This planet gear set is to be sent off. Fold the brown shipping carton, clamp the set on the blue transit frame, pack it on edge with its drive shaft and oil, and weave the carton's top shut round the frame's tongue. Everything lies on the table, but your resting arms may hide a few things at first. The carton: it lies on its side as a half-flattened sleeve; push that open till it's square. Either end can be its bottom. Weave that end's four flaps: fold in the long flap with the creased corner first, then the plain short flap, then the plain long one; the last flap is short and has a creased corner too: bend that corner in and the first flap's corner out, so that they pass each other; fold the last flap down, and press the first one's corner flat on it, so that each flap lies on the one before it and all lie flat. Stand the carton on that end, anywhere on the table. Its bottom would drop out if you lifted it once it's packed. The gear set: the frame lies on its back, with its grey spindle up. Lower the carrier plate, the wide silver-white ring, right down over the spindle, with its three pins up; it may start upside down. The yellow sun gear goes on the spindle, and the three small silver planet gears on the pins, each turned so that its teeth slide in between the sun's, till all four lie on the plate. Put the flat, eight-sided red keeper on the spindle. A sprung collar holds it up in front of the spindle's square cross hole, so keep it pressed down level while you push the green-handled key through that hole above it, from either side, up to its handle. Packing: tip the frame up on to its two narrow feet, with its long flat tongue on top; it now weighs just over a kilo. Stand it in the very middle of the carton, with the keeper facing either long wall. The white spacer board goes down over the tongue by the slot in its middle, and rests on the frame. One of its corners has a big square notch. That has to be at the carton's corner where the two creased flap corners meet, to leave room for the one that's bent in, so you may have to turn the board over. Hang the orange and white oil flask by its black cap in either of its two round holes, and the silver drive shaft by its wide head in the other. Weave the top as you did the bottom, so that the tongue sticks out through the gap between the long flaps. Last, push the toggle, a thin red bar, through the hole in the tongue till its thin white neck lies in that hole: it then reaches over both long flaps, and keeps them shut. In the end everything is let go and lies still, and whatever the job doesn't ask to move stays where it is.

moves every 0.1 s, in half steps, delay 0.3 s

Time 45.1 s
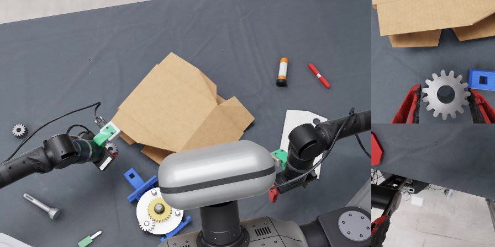C569 R566788311502596471591511541098 L445793340534590528562501421042

L601502405500552502490
L609508406500558502490
L613518419498558502490
L615524428498560502490
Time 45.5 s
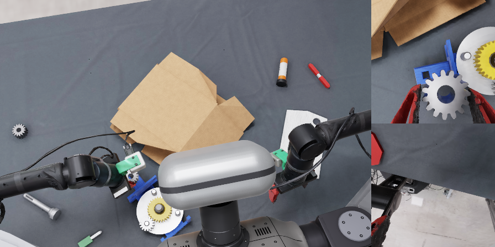C569 R566788311502596471591511541098 L462791321539591515534501406042

L606530446498554500490
L596530457496548499490
L574532473496538501490
L563528481496532499490
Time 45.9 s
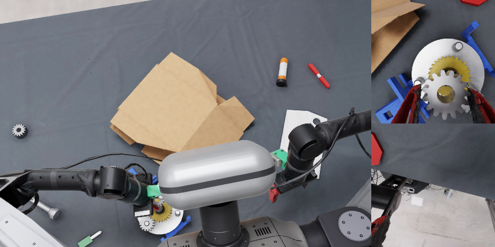C569 R566788311502596471591511541098 L480796308539592499496501400042

L541526489498520498490
L521526494498508498490
L504522499
L498516500
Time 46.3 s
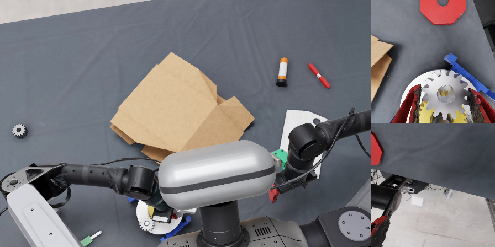C569 R566788311502596471591511541098 L491802304538592489475499403042

L496510501500496500490
L496512501
L496512501
L496510501
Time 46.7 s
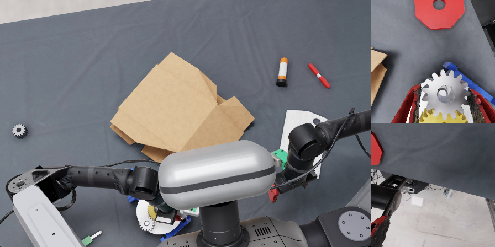C569 R566788311502596471591511541098 L492804304538592488473499404042

L495510503
L495510503
L498510502
L498510502
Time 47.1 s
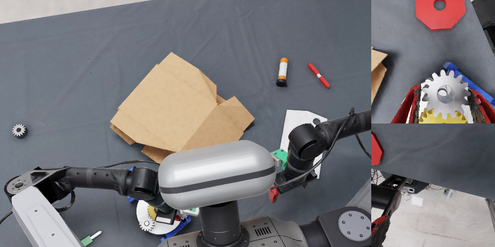C569 R566788311502596471591511541098 L492804304539591489474499403042

L495510503
L496510501
L496500501
L494492501
L487498504
L480506509
L480514507
L487520504
L496518501
L498514500
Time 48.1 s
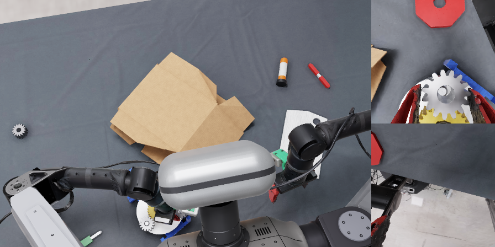C569 R566788311502596471591511541098 L490805305538592489475499403042

L498506502
hold
hold
hold
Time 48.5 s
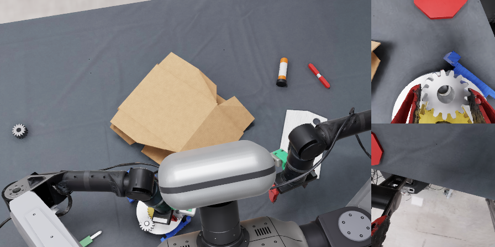C569 R566788311502596471591511541098 L489808304538592488475498403042

hold
L499498506502496500490
L499496508502494500490
L499500504
L500506502
L500508500499500496490
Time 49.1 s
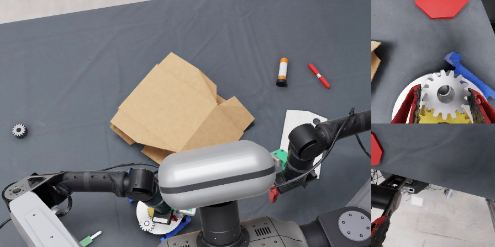C569 R566788311502596471591511541098 L489808305538592489477498403042

L498508498497500493490
L494510499496498489490
L494510501496498487490
L496510501498496491490
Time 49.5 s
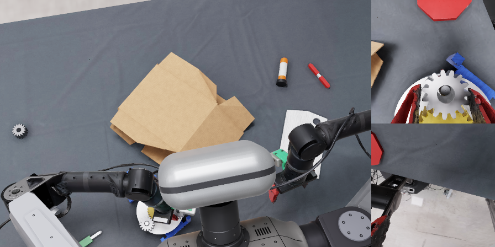C569 R566788311502596471591511541098 L490809305540591490476499403042

L496508501
L498504500
L498500500
L500508500
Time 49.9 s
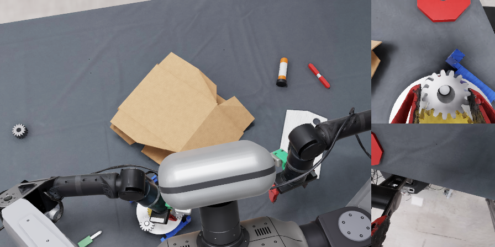C569 R566788311502596471591511541098 L489810305546588488477499403042

L502518502
L502524502
L502524500
L500514498
L500506498
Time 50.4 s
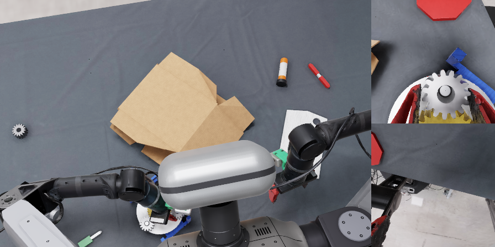C569 R566788311502596471591511541098 L489813305547588488477499403042

hold
hold
hold
L500502500500500500514
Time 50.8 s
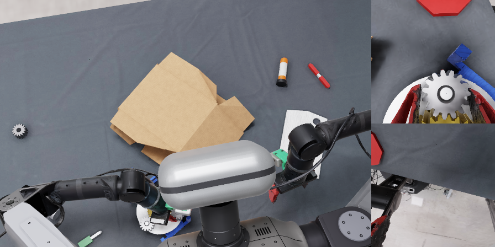C569 R566788311502596471591511541098 L489815305547588488477499403042

L500502500500500500509
L500500500500500500507
hold
hold
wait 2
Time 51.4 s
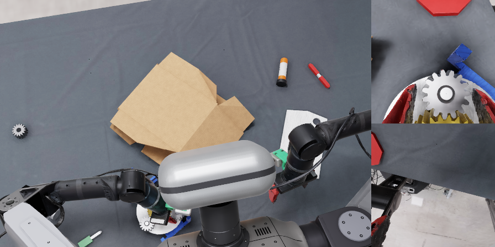C569 R566788311502596471591511541098 L489815305547588488477499403051

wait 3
L498474500
L496446499500500502500
L493440505502496502516
L490446510504494503516
L483464513501486504508
L476478518501476506500
L454486528499468506500
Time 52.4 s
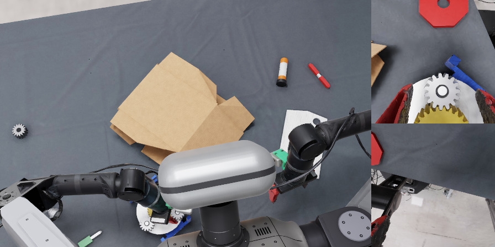C569 R566788311502596471591511541098 L490805305548587489480499402066

L435484535497462506500
L407488550497458507500
L394490557497460507500
L376492564496458509500
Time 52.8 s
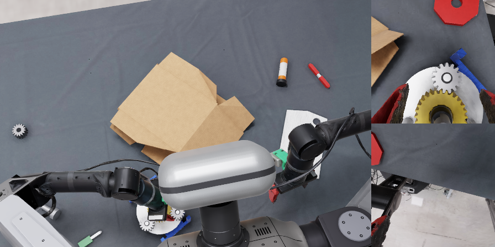C569 R566788311502596471591511541098 L484801309546589497500496400066

L365492570498458510500
L358492573499460508500
L356494573499460508500
L354494573499462508500
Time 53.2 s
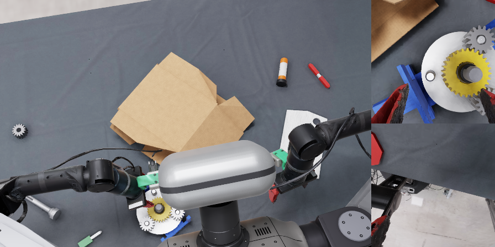C569 R566788311502596471591511541098 L465800319543590505524494403066

L359494569499464506500
L359496569499462506500
L361498568497464506500
L367500569497466504500
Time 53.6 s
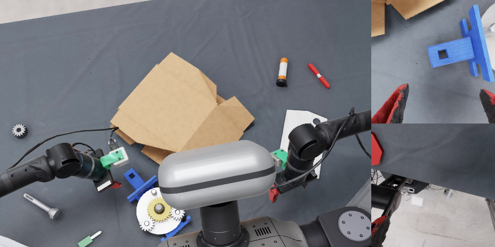C569 R566788311502596471591511541098 L442800331538592512543494410066

L375500572499466504500
L375504568497466506500
L376506566497466506500
L382510567497466504500
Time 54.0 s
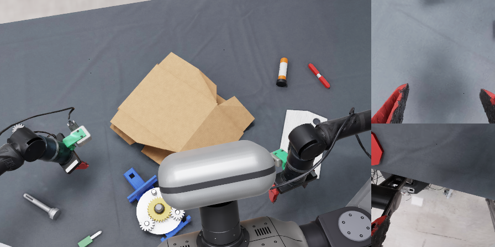C569 R566788311502596471591511541098 L413801346530594519565494424066

L384512568497464504500
L390522567495460503500
L394530566495458505500
L420536556495460505500
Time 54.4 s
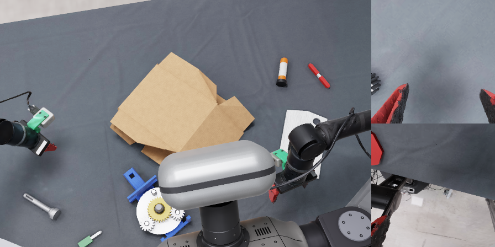C569 R566788311502596471591511541098 L386803359521595524582496443066

L444538549495460503500
L475538534495466503500
L494538521495470503500
L506526511498486502500
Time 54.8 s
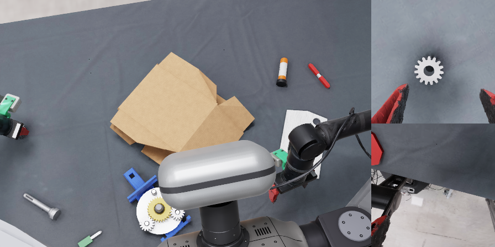C569 R566788311502596471591511541098 L365808369509596526596499471066

L506514503
L502504498
hold
hold
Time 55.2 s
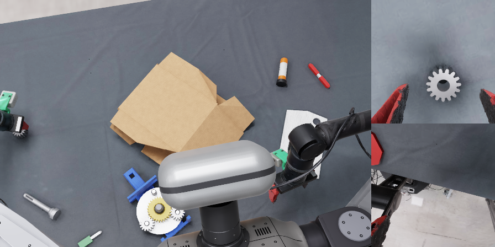C569 R566788311502596471591511541098 L365812372504597525599500483066

L498516498
L499530496500500498500
L501536494
L507534497
L510530500
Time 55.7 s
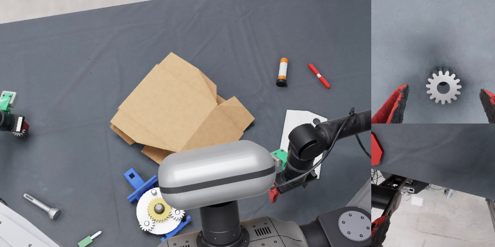C569 R566788311502596471591511541098 L364814372504597526599501484066

L510528500
L508518499500500498460
L506510499500500498460
L504504499498500498460
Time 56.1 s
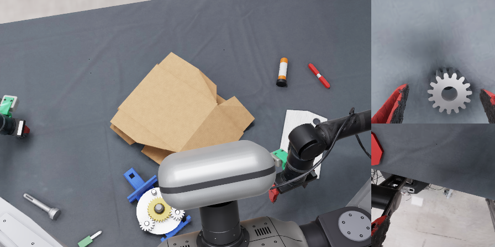C569 R566788311502596471591511541098 L364820371504597525599500484066

L502502500498500500460
L504502501500500500460
L504502501500500500460
L502502498
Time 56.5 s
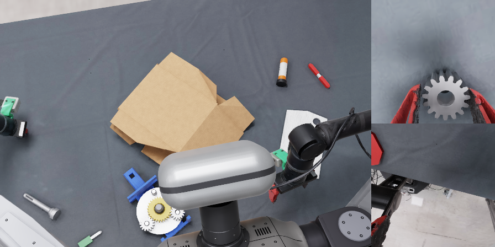C569 R566788311502596471591511541098 L364821371505597526599500484042

hold
hold
hold
L500478498
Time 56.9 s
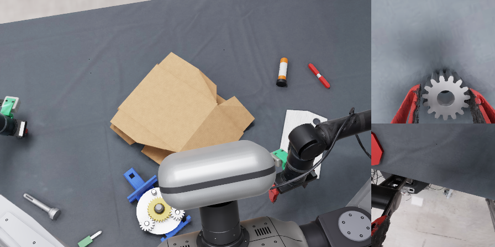C569 R566788311502596471591511541098 L364821371504597526599500484042

L498454498
L501444494500510500490
L496436499504514503490
L517434487506530501490
L543434476504546499490
L571434458503560496490
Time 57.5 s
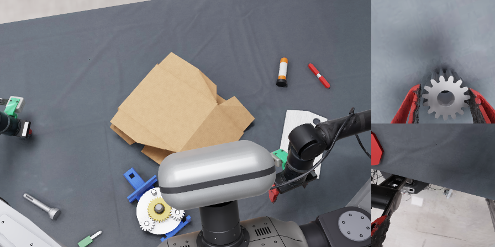C569 R566788311502596471591511541098 L369816370508597523598498478042

L586430451503568496490
L598436445503570496490
L602442446503570496490
L606454444503570494490
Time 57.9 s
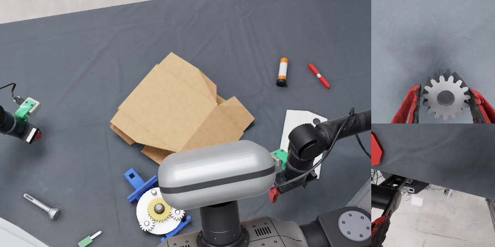C569 R566788311502596471591511541098 L385807362519597517579495439042

L612460446503568494490
L616470446503568496490
L620474447503572496490
L622484445501572496490
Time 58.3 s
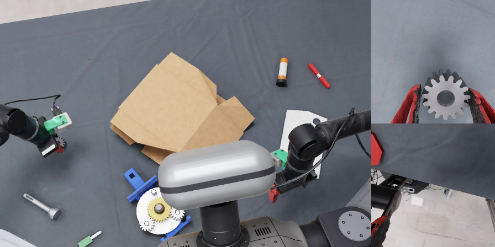C569 R566788311502596471591511541098 L408800350528596504539493408042

L628490447501574496490
L630496445501576496490
L630502445501576496490
L621504449501572494490
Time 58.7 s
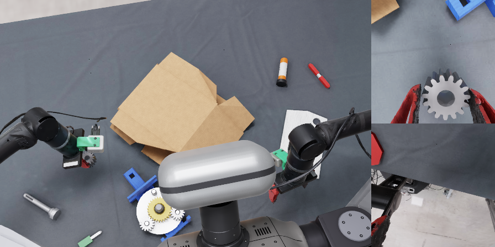C569 R566788311502596471591511541098 L428797339530595491497492400042

L612506454501568494490
L595510461501560496490
L584510467499554496490
L568510472499548496490
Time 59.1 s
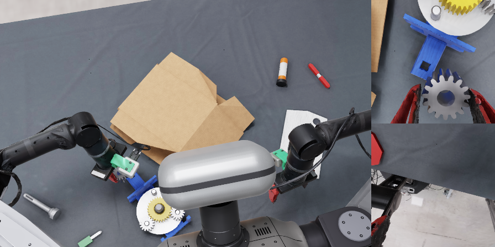C569 R566788311502596471591511541098 L453799327524594476445493417042

L559508476500542498490
L537498485500528500490
L520490490500518500490
L511496498500508498490
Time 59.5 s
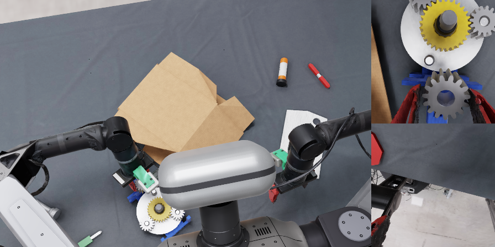C569 R566788311502596471591511541098 L466801322517594469421494439042

L507504503
L505508505
L506506503502502498490
L504502503
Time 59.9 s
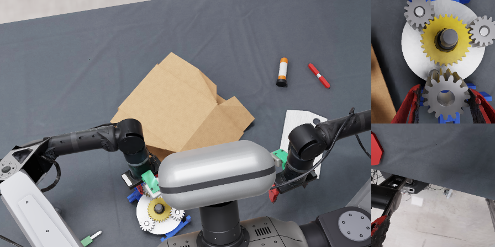C569 R566788311502596471591511541098 L469801320515593467417494445042

hold
L499498506
L499498506
L499496504
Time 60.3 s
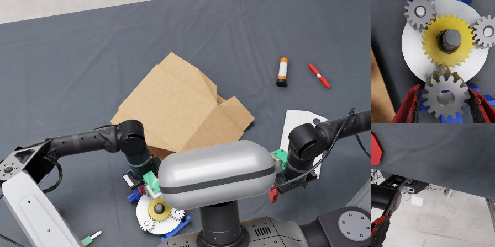C569 R566788311502596471591511541098 L470802320515593467416494445042

L499496504
L499498506
L499498504
hold
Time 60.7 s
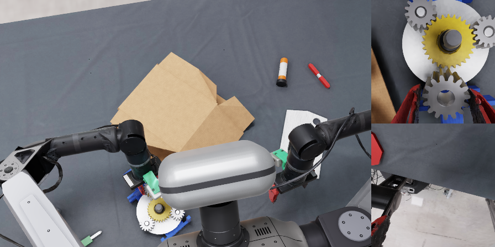C569 R566788311502596471591511541098 L470802320515593468416495446042

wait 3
L504514501500502498490
L508530501501504496490
L511532498
L512528490496504497490
L510522490
L510520490
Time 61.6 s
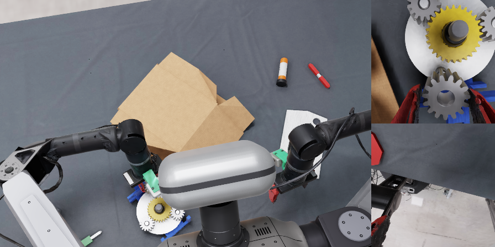C569 R566788311502596471591511541098 L471804322516594470415497447042

L510520492
L510520492
L510518492
L510518492
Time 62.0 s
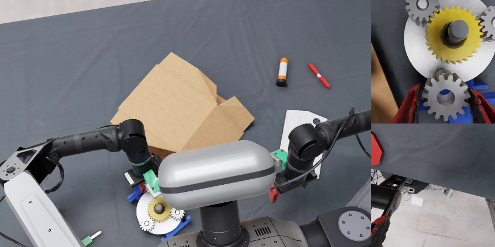C569 R566788311502596471591511541098 L471805322515594468414496449042

L510518492
L510518492
L508502489495500495490
L509486485490500490490
L508498487492500490490
L501514492
L501518496
L501516494
L501514494
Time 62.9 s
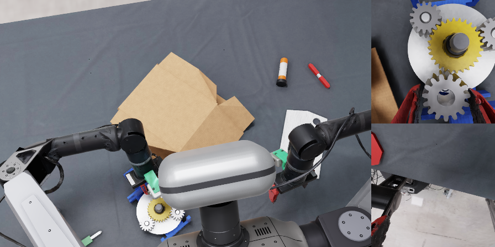C569 R566788311502596471591511541098 L472804321519592465414499449042

L501514496
L501510496
L501506496
L501502496
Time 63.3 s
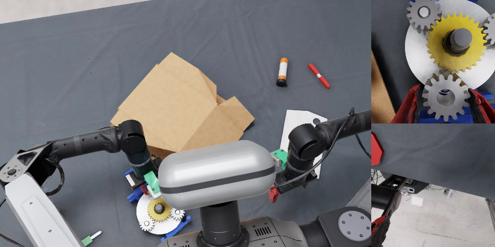C569 R566788311502596471591511541098 L472807321519592465414499449042

L503502496
L503502496
L501502496
L501502496
L501502496
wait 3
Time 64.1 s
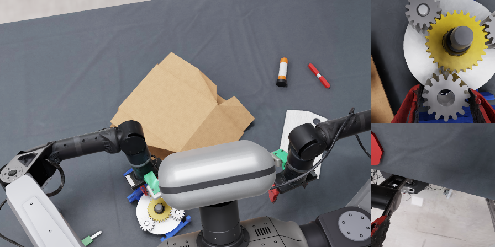C569 R566788311502596471591511541098 L472808320519592465414498449042

hold
L500502500
L500506500
L500508500
L500510502
L498510500506500503490
L497510495511500506490
L497508495507500505490
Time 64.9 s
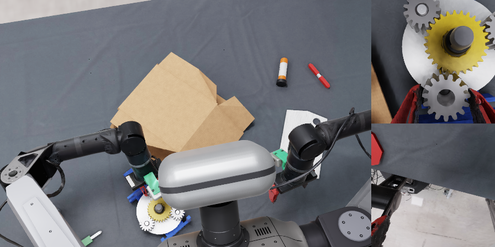C569 R566788311502596471591511541098 L472809320519591464414498449042

L497502495
hold
hold
L500510500
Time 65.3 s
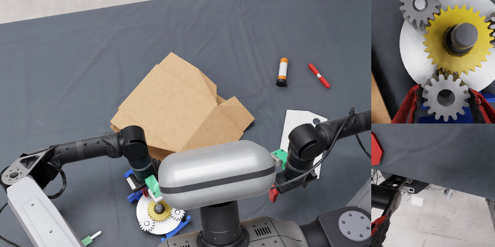C569 R566788311502596471591511541098 L472810320517593469414499449042

L502518500
L502524502500500498490
L504524501
L502516498
L502506498
hold
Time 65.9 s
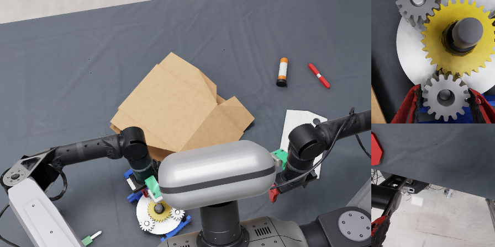C569 R566788311502596471591511541098 L472813320518593468414499449042

hold
L502502502502500500514
L502502502502500500509
L502500500500500500507
hold
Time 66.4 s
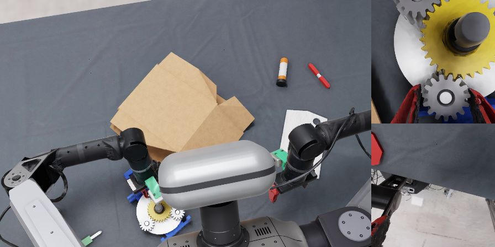C569 R566788311502596471591511541098 L472815320518593468414499448043

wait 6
R487508495504486511500 L496472499
R473516491507472520500 L494442501
R457528480510458532500 L491434504504496501495
R444534475513446541500 L488444510508492499495
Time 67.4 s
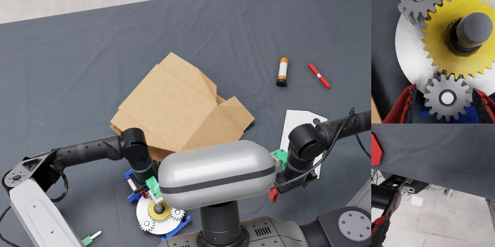C569 R565789312500596473589512544098 L473814319518593468414499449051

R442536471515442541500 L484468501507486493500
R440538473515442541500 L480488496508480489500
R440538473512442543500 L464498485511462484500
R442540475512444543500 L455502477512448480500
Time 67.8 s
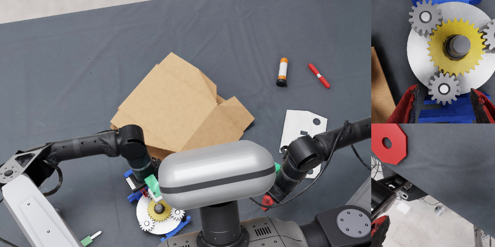C569 R557794309486597480567525570098 L473804319521593470416502446047

R443542479515444541500 L441506469506440479500
R443540477515444541500 L435508466502438478500
R442538475515444541500 L428510460500436478500
R442540475515446541500 L425512455498432479500
